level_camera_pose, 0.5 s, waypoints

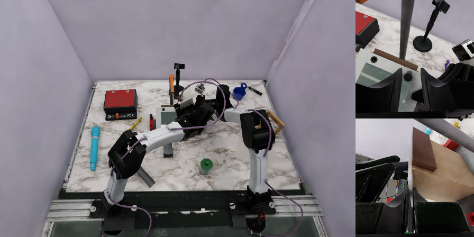R 64 795 561, -99 3 -11, -2 90 44, 5. L 30 745 573, -37 18 91, 90 -20 40, 33. Camera 954, 1 83 56, 100 -2 0
R516699390401503489498590544005 L508686393463518591590480540033

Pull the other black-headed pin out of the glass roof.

R516699390401503490498590544000 L507688393464519591591484539034
